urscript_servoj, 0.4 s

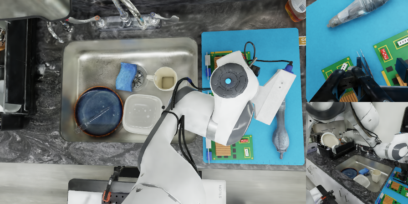R joints -13 23 -20 -115 -14 150 -84, 547 -381 77, 7 -33 -94, -89 40 -21, 58. Camera 444 -185 865, 8 13 -99, 2 -99 -13
servoj([-0.2256, 0.4072, -0.3479, -2.0019, -0.2413, 2.6174, -1.4649])
rq_move(86)

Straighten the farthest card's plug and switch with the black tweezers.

servoj([-0.0569, 0.4184, -0.4151, -2.0161, -0.5353, 2.5813, -1.4196])
